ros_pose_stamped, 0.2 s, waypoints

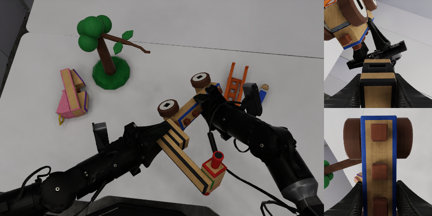R 358 -87 258, 53 52 -67, -52 -43 -74, 31. L 243 -2 342, 65 -71 -27, 41 2 91, 31. Camera 108 -23 870, 34 5 -94, 15 -99 0
right_pose: {position: {x: 0.3576, y: -0.0866, z: 0.2581}, orientation: {x: -0.832, y: 0.376, z: -0.146, w: 0.380}}
right_gripper: {position: 0.0312}
left_pose: {position: {x: 0.2428, y: -0.0019, z: 0.3423}, orientation: {x: 0.689, y: 0.403, z: 0.125, w: 0.589}}
left_gripper: {position: 0.0313}

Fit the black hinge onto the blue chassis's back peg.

right_pose: {position: {x: 0.3649, y: -0.0727, z: 0.2870}, orientation: {x: -0.783, y: 0.425, z: -0.130, w: 0.435}}
right_gripper: {position: 0.0199}
left_pose: {position: {x: 0.2514, y: 0.0274, z: 0.3334}, orientation: {x: 0.613, y: 0.522, z: 0.082, w: 0.588}}
left_gripper: {position: 0.0193}
